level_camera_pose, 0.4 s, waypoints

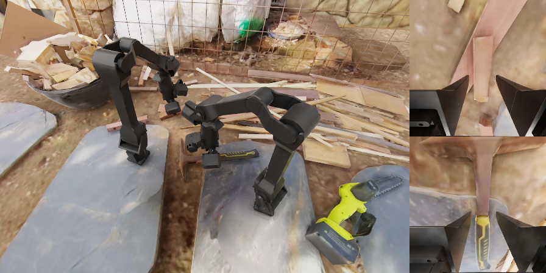R 34 630 386, 7 100 -2, -3 2 100, 46. L -138 644 644, 11 99 1, 28 -2 -96, 50. Camera 690, 1 80 60, 100 -2 0
R509658347507600498497502600046 L465661411511599501528498404050

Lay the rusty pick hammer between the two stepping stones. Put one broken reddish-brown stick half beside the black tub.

R509662346506600499497502600000 L465664411511599501528498404008
